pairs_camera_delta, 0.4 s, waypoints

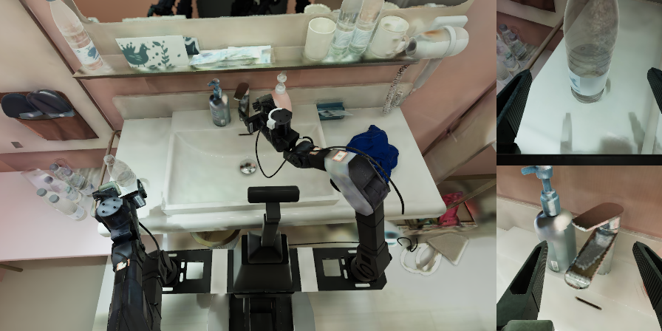R 10 -187 842, -48 -68 55, 87 -43 23, 70. L -378 73 792, -42 -55 72, 89 -39 22, 94. Camera 879, -1 -51 -86

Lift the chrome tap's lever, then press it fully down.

R: position x=+0 y=+0 z=-2 rotation rx=+0.2 ry=-0.5 rz=-0.2 grip=+1 | L: position x=+0 y=+0 z=+0 rotation rx=-0.1 ry=+0.0 rz=+0.0 grip=+1
